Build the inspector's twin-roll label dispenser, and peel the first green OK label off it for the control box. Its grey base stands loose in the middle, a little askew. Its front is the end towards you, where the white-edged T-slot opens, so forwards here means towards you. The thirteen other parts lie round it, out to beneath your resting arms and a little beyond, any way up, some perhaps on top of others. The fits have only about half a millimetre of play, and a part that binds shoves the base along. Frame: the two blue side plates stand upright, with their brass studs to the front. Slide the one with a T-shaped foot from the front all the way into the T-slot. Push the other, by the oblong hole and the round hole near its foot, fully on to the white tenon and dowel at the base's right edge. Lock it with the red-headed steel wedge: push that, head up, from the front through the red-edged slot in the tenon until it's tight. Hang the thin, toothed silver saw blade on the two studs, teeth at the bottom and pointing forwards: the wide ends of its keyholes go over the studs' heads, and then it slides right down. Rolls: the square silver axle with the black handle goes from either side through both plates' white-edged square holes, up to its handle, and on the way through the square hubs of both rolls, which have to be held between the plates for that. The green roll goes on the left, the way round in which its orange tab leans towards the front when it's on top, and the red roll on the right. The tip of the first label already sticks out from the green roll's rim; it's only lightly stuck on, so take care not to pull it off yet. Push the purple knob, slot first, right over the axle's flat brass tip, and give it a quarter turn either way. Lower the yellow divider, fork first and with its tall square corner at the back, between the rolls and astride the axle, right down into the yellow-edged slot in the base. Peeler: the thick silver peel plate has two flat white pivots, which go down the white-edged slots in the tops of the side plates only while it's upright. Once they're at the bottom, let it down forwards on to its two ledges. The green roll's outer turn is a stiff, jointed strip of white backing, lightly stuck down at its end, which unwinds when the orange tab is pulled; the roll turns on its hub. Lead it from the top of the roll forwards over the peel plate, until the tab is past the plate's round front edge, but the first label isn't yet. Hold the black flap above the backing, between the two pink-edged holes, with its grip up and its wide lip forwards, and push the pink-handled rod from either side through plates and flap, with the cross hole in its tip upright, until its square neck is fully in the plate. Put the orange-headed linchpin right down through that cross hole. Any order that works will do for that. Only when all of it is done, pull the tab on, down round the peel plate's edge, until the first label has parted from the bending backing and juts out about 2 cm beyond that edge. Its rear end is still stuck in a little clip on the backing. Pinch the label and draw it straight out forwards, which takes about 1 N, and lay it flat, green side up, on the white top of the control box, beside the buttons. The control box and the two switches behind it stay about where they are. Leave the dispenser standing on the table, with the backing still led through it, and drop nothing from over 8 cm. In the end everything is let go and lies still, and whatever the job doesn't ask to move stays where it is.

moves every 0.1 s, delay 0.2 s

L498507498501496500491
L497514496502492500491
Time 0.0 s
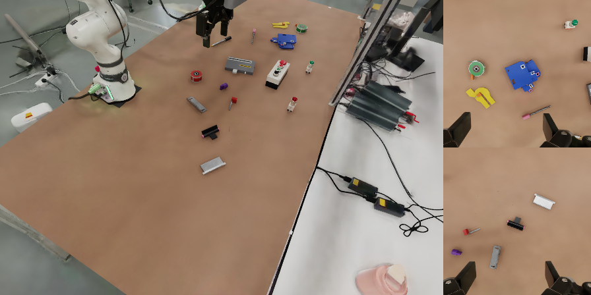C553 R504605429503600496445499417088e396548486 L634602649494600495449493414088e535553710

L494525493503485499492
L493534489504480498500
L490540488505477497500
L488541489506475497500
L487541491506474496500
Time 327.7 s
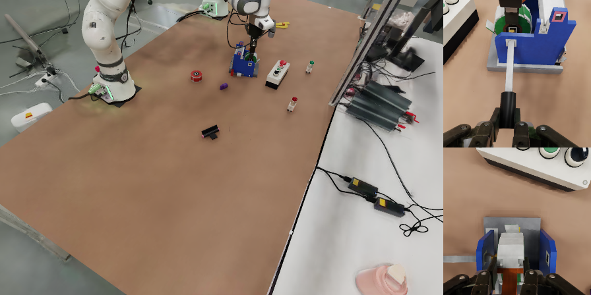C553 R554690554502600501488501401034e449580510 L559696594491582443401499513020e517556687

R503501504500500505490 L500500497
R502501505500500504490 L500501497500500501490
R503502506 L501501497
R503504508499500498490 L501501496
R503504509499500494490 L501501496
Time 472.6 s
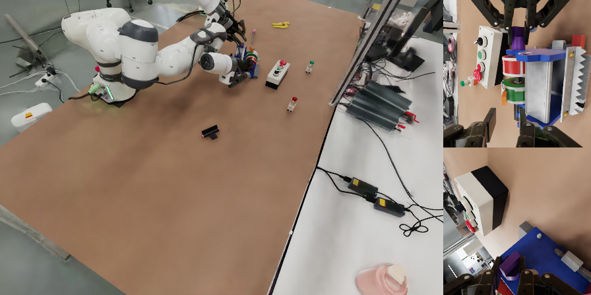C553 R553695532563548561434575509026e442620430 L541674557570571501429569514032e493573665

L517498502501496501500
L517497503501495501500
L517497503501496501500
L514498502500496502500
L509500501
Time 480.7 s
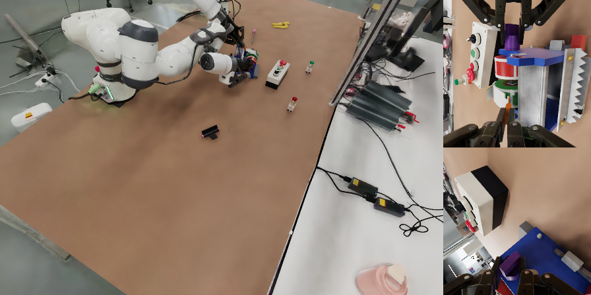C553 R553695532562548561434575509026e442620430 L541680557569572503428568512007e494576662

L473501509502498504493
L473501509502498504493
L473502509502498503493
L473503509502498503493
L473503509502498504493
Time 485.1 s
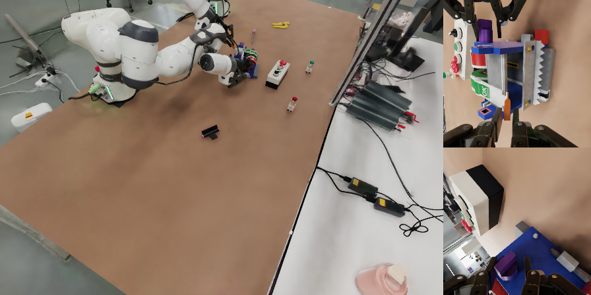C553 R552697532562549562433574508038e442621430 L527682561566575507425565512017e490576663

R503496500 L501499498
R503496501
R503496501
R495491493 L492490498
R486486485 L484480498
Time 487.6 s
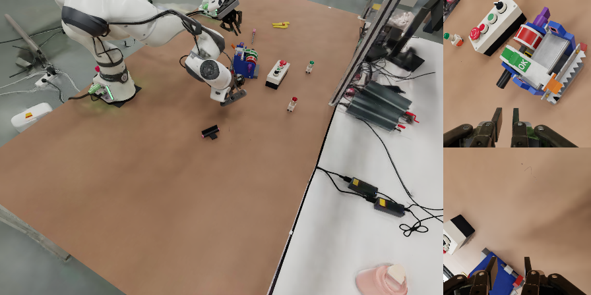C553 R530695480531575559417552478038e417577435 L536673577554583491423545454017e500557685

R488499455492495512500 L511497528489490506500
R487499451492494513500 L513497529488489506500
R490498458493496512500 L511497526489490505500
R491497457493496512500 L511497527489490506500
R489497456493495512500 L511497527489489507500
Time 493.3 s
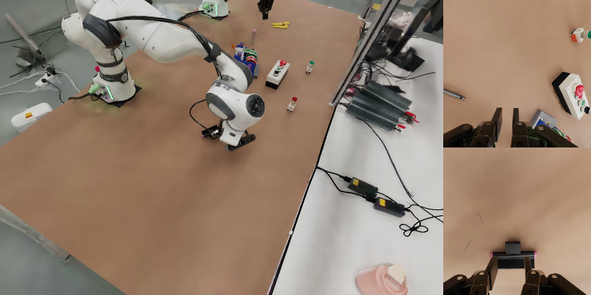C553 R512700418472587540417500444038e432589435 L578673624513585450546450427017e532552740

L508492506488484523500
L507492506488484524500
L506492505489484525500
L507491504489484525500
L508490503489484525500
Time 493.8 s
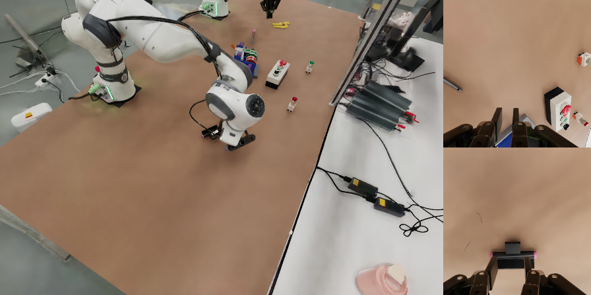C553 R512700418472587541417500444038e432589435 L584673629505581441574458448017e540559752

L509490502490483525500
L510490502490484526500
L511491502491484526500
L511491502492485525500
L511490501492486523500
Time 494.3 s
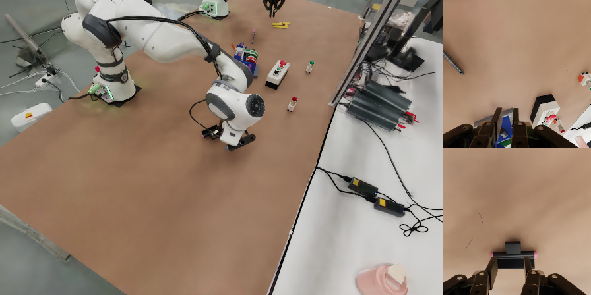C553 R512700418472587541417500444038e432589435 L588673633496576435591476466017e544567762

L509495507493488521500
L507500515494489519500
L502505522495492514500
L499508526495495509500
L496508527495497506500
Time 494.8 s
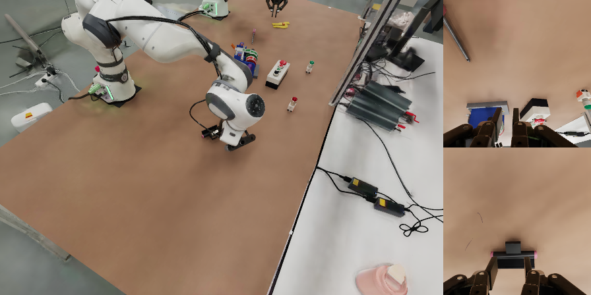C553 R512700418472587541417500444038e432589435 L591675638489571431598496481017e546574770

L492510526496498503500
L491510526496499501500
L490511526497500500500
L491511526497500500500
L492511526497500500500
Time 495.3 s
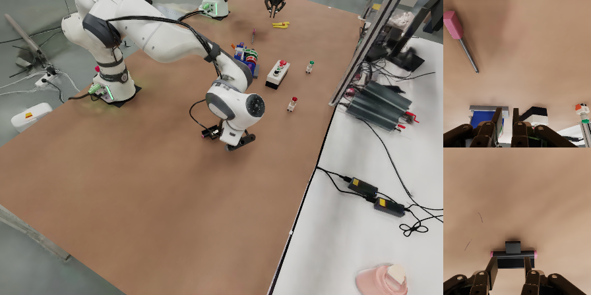C553 R512700418472587541417500444038e431589435 L590681648488569429599501484017e542577777

L492511526497500499500
L492511526497500499500
L492511526497501499500
L492511526497501499500
L490512524497500499500
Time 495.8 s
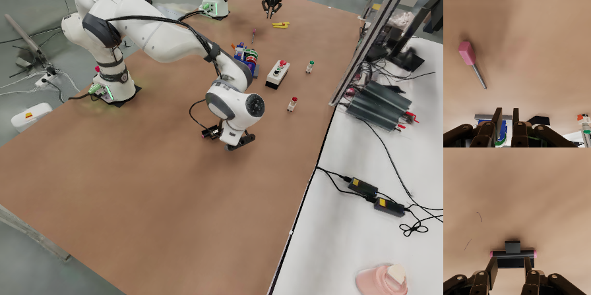C553 R511700418472587541417500444038e431589435 L587687659487570429599502484017e536579782

L488513521497500499500
L482514517497500499500
L479515513497500499500
L477515510497500499500
L479514508497499498500
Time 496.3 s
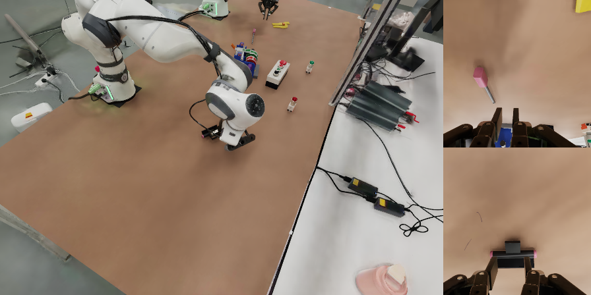C553 R511700418472587541417500444038e431589435 L583695668486569429599502483017e531581785

L486509505497499497500
L489507504498498497500
L492505503498498497500
L493505503498498497500
L493505503498498497500
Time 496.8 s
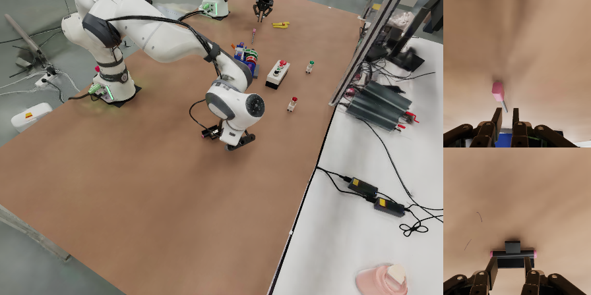C553 R511700418472587541417500444038e431589435 L576700670485568428598503482017e530582787

L495503503498498497500
L496503502499498497500
L496502503499498497500
L496503503499499497500
L496503503499499497500
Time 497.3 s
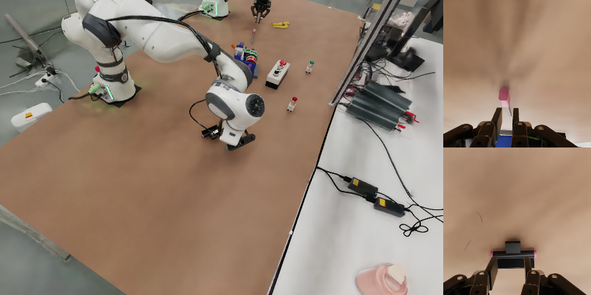C553 R512700418472587540417500444038e431589435 L573702671485568428598503482017e529583788

L498501502499498497500
L500500501499498497500
L501499501499498497500
L501498501499498498500
L501498501
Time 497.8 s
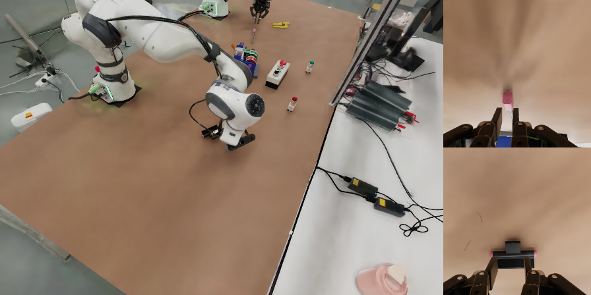C553 R512700418472587540417500444038e431589435 L572703672485568428598503482017e529583788

L501498500
L501497499
L501497497
L501498497
L501499497
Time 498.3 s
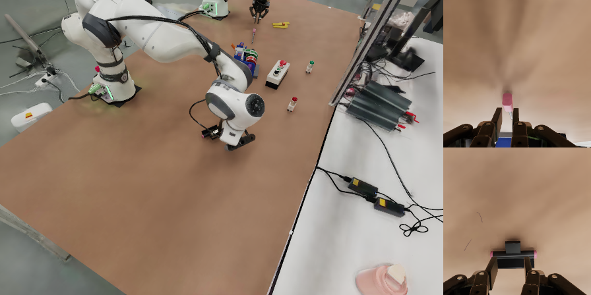C553 R512700418472587540417500444038e431589435 L572703673488568427599500483017e527584789

hold
hold
hold
hold
hold
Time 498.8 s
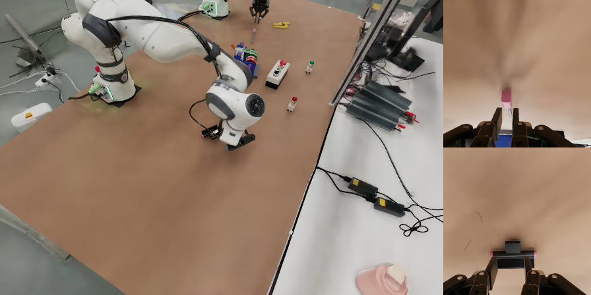C553 R512700418472587540417500444038e431589435 L572703672488567427599501484017e528585789

R498507504500500500514 L498505494502500499527
R496515507500500500514 L496510488503500499527
R494520509500500500513 L492514482503500499527
R492523510 L490516480504500500513
R492522508 L491517482504500500500
R493520506 L493516486504500500500
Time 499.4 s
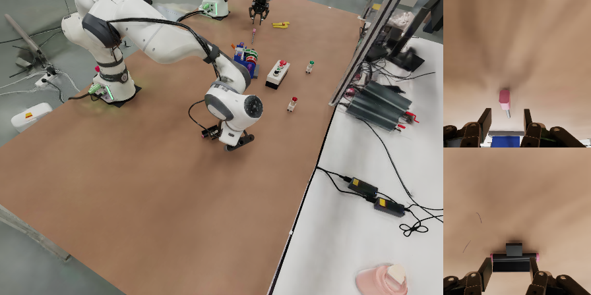C553 R510705421473587541418501443052e431589434 L571706666490567427599500486045e535586787

R495514503 L495513493503501500500
R496513502 L498512497
R497512501 L501511499
R497512500 L504510499
R497512500 L504510497
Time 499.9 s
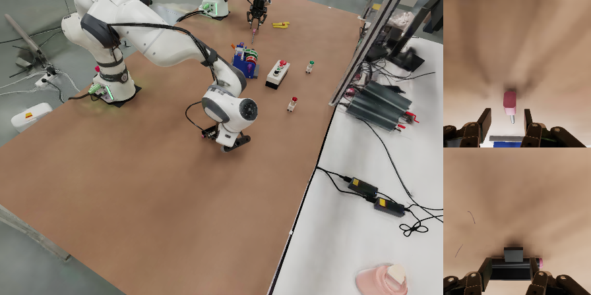C553 R509709424473587541418501443052e431589434 L568709662489568428599501485045e546587783

R497512500 L504509495
R498511499 L504508495
R498511499 L505507495
R498511498 L505507495
R499509498 L506506497
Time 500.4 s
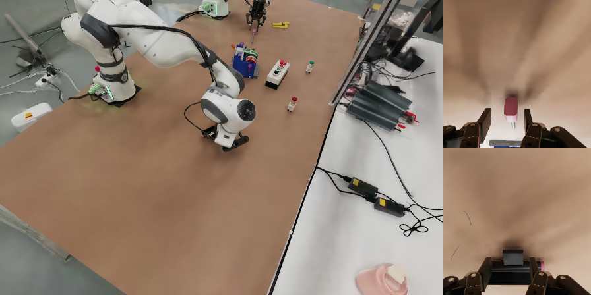C553 R508711425473587541418501443052e431589434 L567711660489569429599500485045e550588781

R499508497 L506505498
R500507496 L506504499
R500506496 L506503500
R500506496 L506503501
R500506496 L506502501
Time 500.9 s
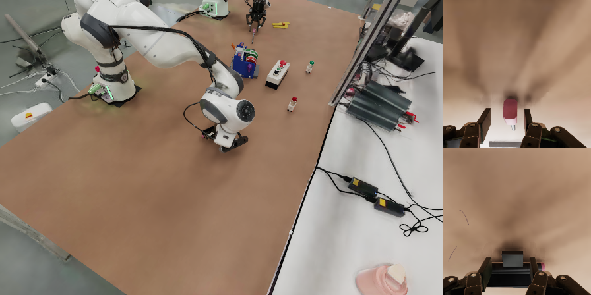C553 R507712425473587541418501443052e431589434 L568712660489569429599500485045e552589780

R501506497 L505502500
R502505498 L503502500
R502504499
R503502499
R503500499
R503499499
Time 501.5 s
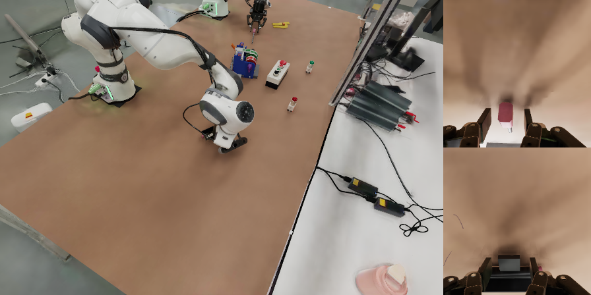C553 R507714425473587540417500444052e431589433 L569713660489570429599501486045e552589779

R503499499
R502499500
hold
hold
hold
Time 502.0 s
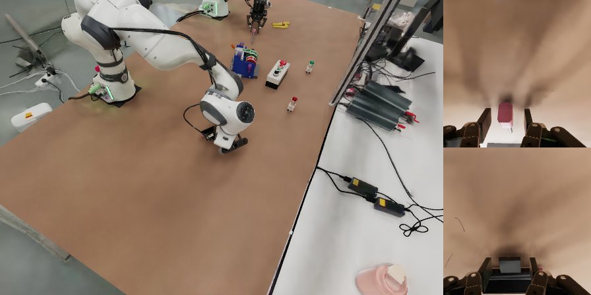C553 R507714424473587540417500444052e431590433 L569713660489570429599500485045e553589779

hold
hold
hold
hold
R499499499500500500460 L500499500500499500460
R499499499500500500460 L500499500500499500460
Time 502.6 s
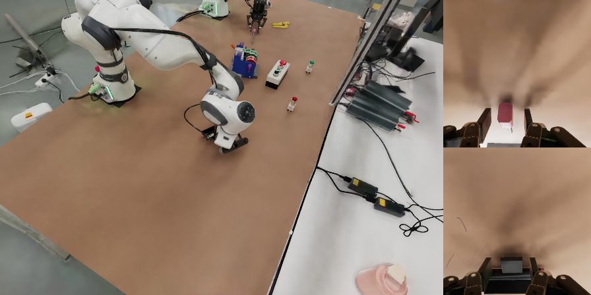C553 R508714424473587540417500444052e431590433 L569713660489570429599500485045e553589779

R499500500500500499460 L499499500500500500460
R499500500500500500464 L498499500500500500474
R499500500500500500472 L498499500500500500484
R499500500500500500472 L498499500500500500484
R499500500500500499472 L498499500500500500484
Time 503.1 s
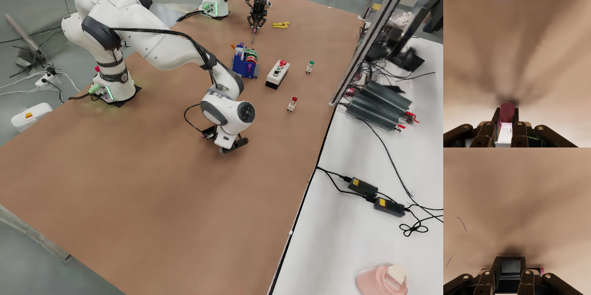C553 R508714424473587540417500444028e431590433 L569713660490570429599500486017e553589779

L498499500
hold
hold
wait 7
R500492501 L500491498
R500484501 L501482496
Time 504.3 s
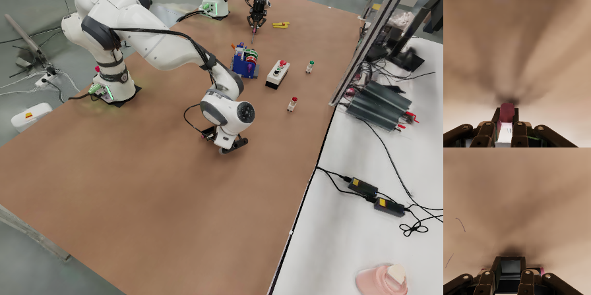C553 R507714424473587540417500444028e431589433 L569713660490569429599500486017e552589780

R500471501 L501470487
R500458502 L499464480
R499451503 L497465479503500502490
R497448505 L495470480505501502490
R496461507 L494486492506501502490
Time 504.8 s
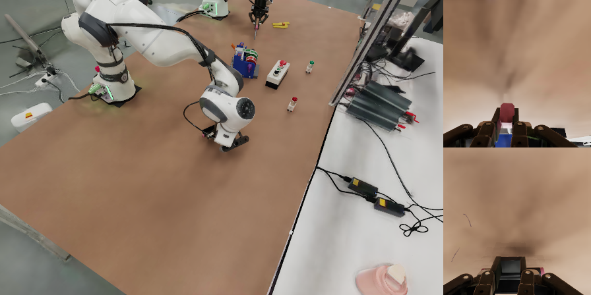C553 R508707423475589539417501444028e429586434 L571700652492566425599497487017e549586780

R496474508502500502490 L494499502507501502490
R497486509503500502490 L495508509507501503490
R498491509504501502490 L496510510506501503490
R499492508504501502490 L496509509506501503490
R500491507504501501490 L497509508506501502490
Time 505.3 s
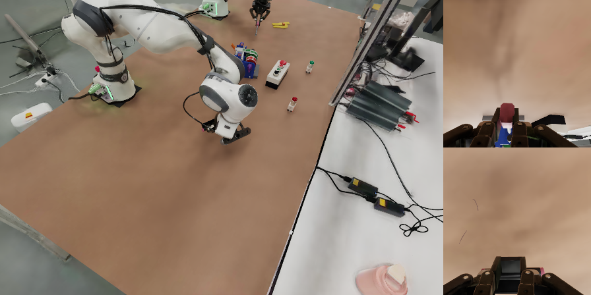C553 R507700423474589537418499443028e427582437 L570694647492566425599497487017e548582778

R501492505503501501490 L499508507505501501490
R502493502 L500506505504500500490
R503494500 L501503503503500500490
R503496499
R502498499
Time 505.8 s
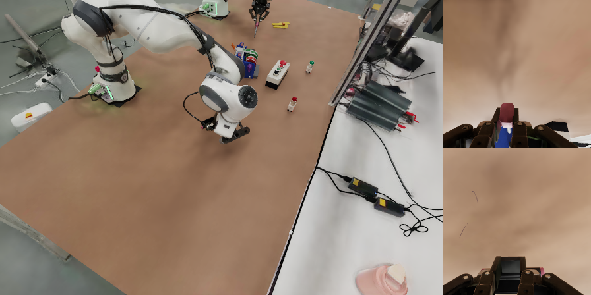C553 R507698424473587540417500444028e427582437 L570697650490569429599500486017e547580776

L500500498
L500500497
L500499497
L500499497
L501499498
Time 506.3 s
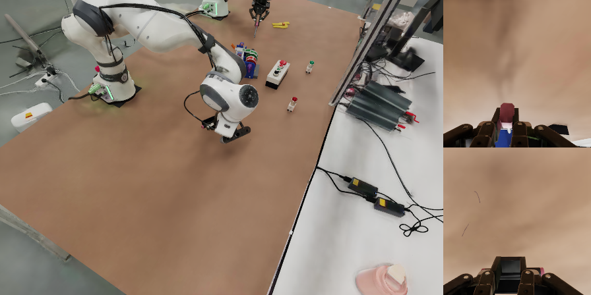C553 R507697424473587540417500444028e427581437 L569697650490570429599500486017e547579775

L501500498
L501500499
L502499499
L502499499
L502499499
L503499499e501503502
L505498499e499501501
L508496500500500499490e497497500
L511493500501500497490e494493498
L514490501502500496490e490488496
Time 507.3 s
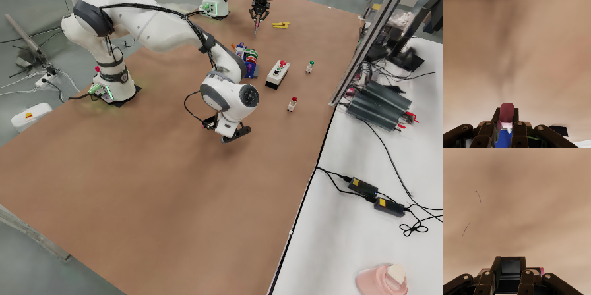C553 R507697424473587540417500444028e427581437 L570697650490570430599501488017e547579775

L517488504503500496490e486482493
L519487507504499497490e481476489
L520487511506500496490e476470485
L518488514507501495490e473466481
L517487514508502495490e471463476
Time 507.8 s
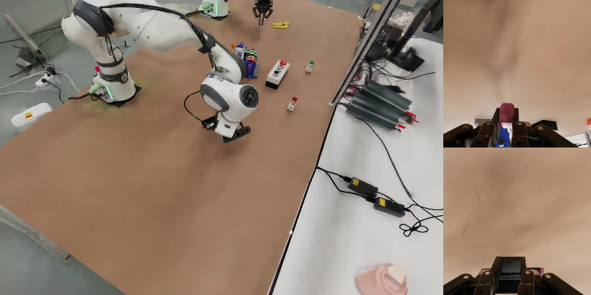C553 R507697424473587540417500444028e427582437 L577692648495570429600499491017e545576773

L515487513509502495490e470461472
L512486510509502495490e469461468
L509486507508502496490e469461465
L505487503507503497490e469462461
L501487499507503497490e469464458
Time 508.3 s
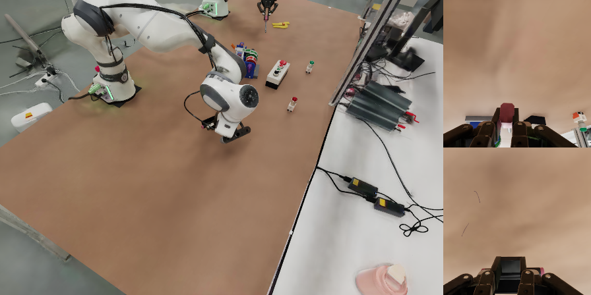C553 R507697424473587540417500444028e427582437 L583684649499573431600495493017e537566767

L498488494506503497490e469466455
L493490489505503498490e470468453
L488493485504504499490e472471450
L484496481503504500490e473473449
L481498477503504500490e474476447
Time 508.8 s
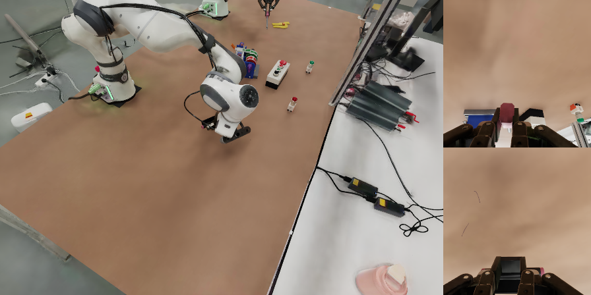C553 R507697424473587540417500444028e427582437 L581676643500574432600493493017e528556756

L478501474502504500490e476479447
L475504472501504501490e479482447
L473508470500504501490e482486448
L472510469499504502490e484488449
L471512468498504502490e487491450
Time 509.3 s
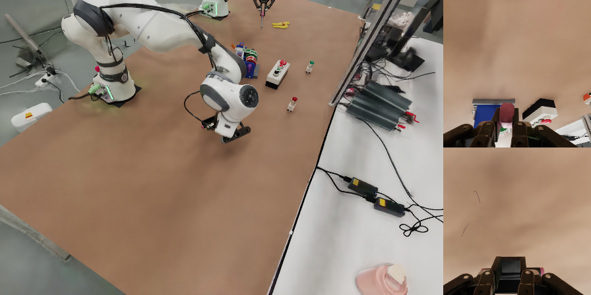C553 R507697424473587540417500444028e427582437 L570673632498572431599495491017e520550742

L471513468498503503490e489493452
L472514469497503503490e491495455
L473514471497503503490e494497458
L475514473497502503490e496498462
L478514476497502502490e497499466
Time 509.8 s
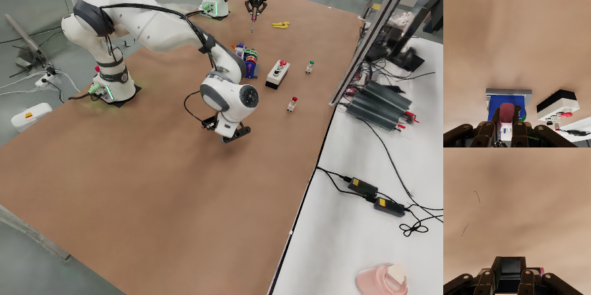C553 R507697424473587540417500444028e427582437 L555675619493569428599499489017e515547728

L481513479497502502490e499500470
L486512482497501502490e500501474
L491510486e501501478
L496509490e501501482
L500507493e502501486
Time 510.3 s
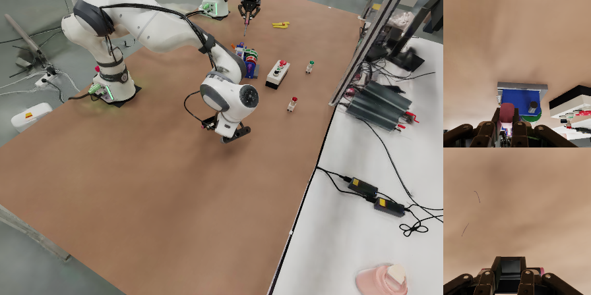C553 R507697424473587540417500444028e427582437 L547677613491566426599502489017e513547722

L503506496
L504505497
L504505497
L504505497
L503505498
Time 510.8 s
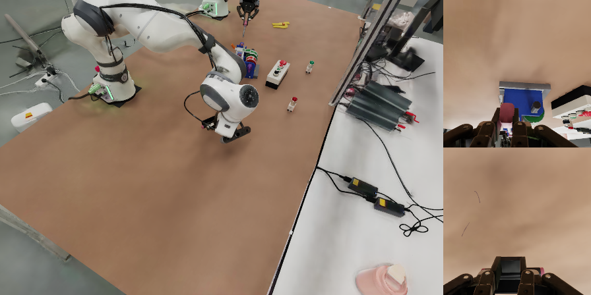C553 R507697424473587540417500444028e427582437 L546678612490566426599502489017e513547719

L502505498
L501503499
L500501499
hold
hold
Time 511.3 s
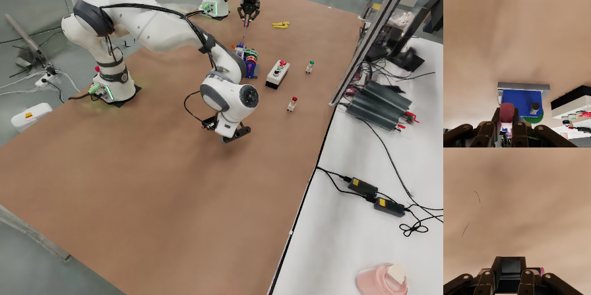C553 R507697424473587540417500444028e427582437 L547680611490566425599502488017e514547717

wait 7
R503494511499498497490 L498501495
R506488521498497495490 L497503488
R507480533497495492490 L497504485
R504473542496494491490 L497506484
R499468545495493491490 L498509485
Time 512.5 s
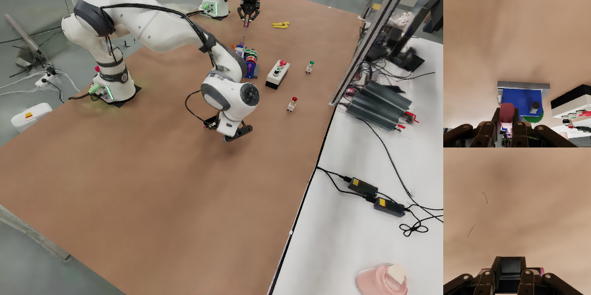C553 R512697427476589540418504442028e427580439 L547679609490565425599501489017e514547716

R494467545494493491490 L498511487
R491468543493493491490 L498511488
R490471542493493491490 L498510489
R487479531494495494490 L498509491
R488482531494495493490 L498508493
